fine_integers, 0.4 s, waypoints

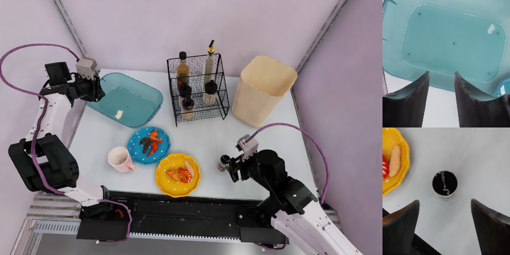R 171 -175 152, 68 50 -53, 59 -81 -2, 65. L 431 386 206, 78 -20 -59, -24 -97 1, 30. Camera -114 -8 864, 51 0 -86, 4 -100 2
17058,-17465,15193,-23876,-7621,-13078,6488,43117,38559,20641,26792,-3277,13637,3046

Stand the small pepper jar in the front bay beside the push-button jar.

16746,-17806,13232,-24362,-8062,-12494,6614,43121,38552,20628,26799,-3255,13632,2944
